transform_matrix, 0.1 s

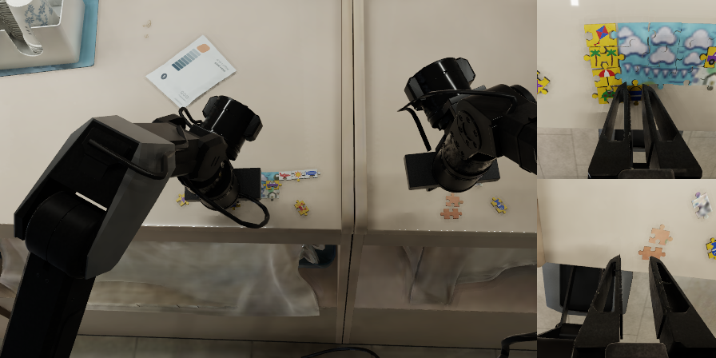R 404 -148 72, 20 3 -98, 14 -99 0, 18. L 400 146 15, 20 0 -98, 5 -100 1, 8. Camera 18 -7 862, 44 11 -89, 7 -99 -8
right matrix: 0.970 0.142 0.196 0.404 0.140 -0.990 0.026 -0.148 0.198 0.002 -0.980 0.072; gripper: 0.018
left matrix: 0.978 0.050 0.205 0.400 0.052 -0.999 0.000 0.146 0.204 0.011 -0.979 0.015; gripper: 0.008

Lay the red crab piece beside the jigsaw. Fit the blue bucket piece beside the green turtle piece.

right matrix: 0.970 0.142 0.196 0.404 0.139 -0.990 0.027 -0.148 0.198 0.002 -0.980 0.072
left matrix: 0.980 0.050 0.195 0.394 0.049 -0.999 0.007 0.146 0.195 0.003 -0.981 0.023; gripper: 0.034
